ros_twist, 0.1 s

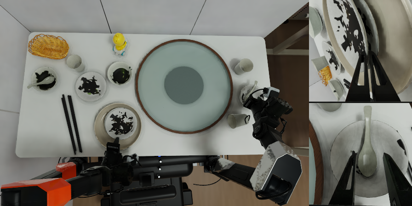R 311 -486 68, 69 -27 -67, -36 -93 0, 32. L 132 129 50, 75 -14 -65, -65 9 -76, 4. Camera 150 7 853, 17 -5 -98, -1 -100 5

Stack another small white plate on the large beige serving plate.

right_twist: {linear: {x: 0.000, y: 0.000, z: 0.000}, angular: {x: 0.00, y: 0.00, z: 0.00}}
right_gripper: {position: 0.032}
left_twist: {linear: {x: 0.002, y: 0.002, z: 0.003}, angular: {x: 0.00, y: 0.00, z: 0.00}}
left_gripper: {position: 0.000}
